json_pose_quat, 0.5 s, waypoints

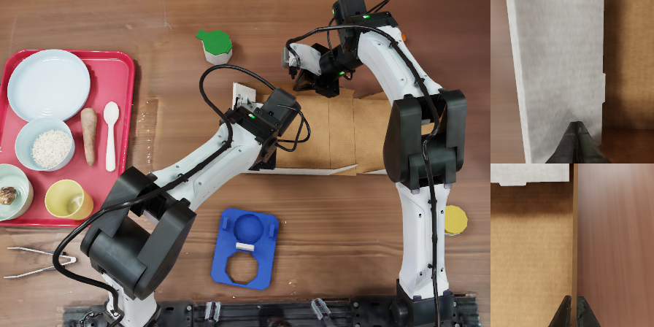R 480 -79 42, -1 57 -82, 100 -6 -5, 2. L 319 41 57, 22 7 -97, -7 -99 -9, 0. Camera 45 44 905, 29 0 -96, -2 -100 -1
{"right": {"position": [0.480, -0.079, 0.042], "rotation": [0.223, -0.698, -0.650, -0.201], "gripper": 0.002}, "left": {"position": [0.319, 0.041, 0.057], "rotation": [0.039, -0.993, 0.040, -0.107], "gripper": 0.000}}

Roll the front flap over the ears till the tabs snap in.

{"right": {"gripper": 0.000}, "left": {"position": [0.330, 0.049, 0.065], "rotation": [0.194, -0.972, 0.045, -0.121], "gripper": 0.015}}
